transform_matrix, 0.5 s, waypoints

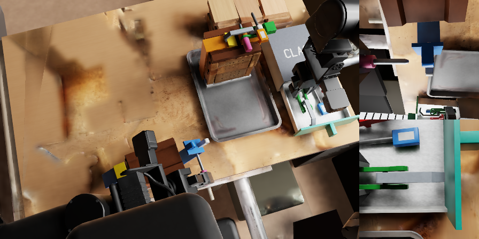R 390 -466 37, -7 0 -100, 4 100 0, 26. L 214 -127 120, 5 -71 -71, 4 -71 71, 16. Camera 118 -40 932, 30 -8 -95, -27 -96 0
right matrix: -0.996 0.045 -0.071 0.390 0.045 0.999 0.003 -0.466 0.071 0.000 -0.997 0.037; gripper: 0.026
left matrix: 0.998 0.036 0.053 0.214 0.063 -0.705 -0.706 -0.127 0.012 0.708 -0.706 0.120; gripper: 0.016

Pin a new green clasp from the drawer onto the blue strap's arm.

right matrix: -0.970 0.042 -0.240 0.371 0.043 0.999 0.002 -0.461 0.239 -0.008 -0.971 0.087; gripper: 0.000
left matrix: 0.997 0.051 0.049 0.215 0.071 -0.703 -0.708 -0.127 -0.002 0.710 -0.704 0.120; gripper: 0.000
